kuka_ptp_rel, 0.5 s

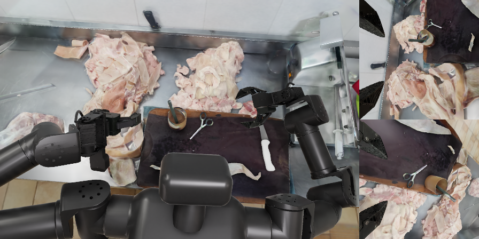R joints -27 -46 24 -98 2 3 82, 448 -173 146, 1 63 -77, 94 26 23, 95. L joints -56 110 -40 -154 -31 -25 -48, 342 230 328, 62 -18 -77, 9 98 -16, 95. Camera -24 22 1250, 36 2 -93, 8 -100 1

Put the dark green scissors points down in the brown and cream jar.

R: PTP_REL {A1 -16.74, A2 8.07, A3 22.98, A4 7.42, A5 3.70, A6 -5.72, A7 1.92}
L: GRIP(94.3)
